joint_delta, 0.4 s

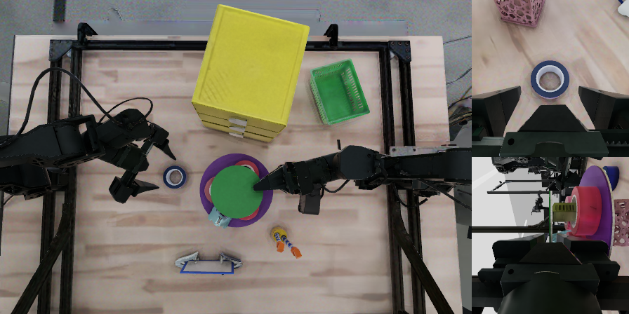R joints -6 101 21 79 -20 -90, -17 -53 158, -25 97 0, 0 0 -100, 15. L joints 20 79 31 -17 28 -136, 16 174 52, -32 -52 -79, -86 51 1, 79. Camera 1 3 699, 8 -2 -100, 0 -100 2

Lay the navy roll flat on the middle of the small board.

R473463445516474499501 L499499501509505497501
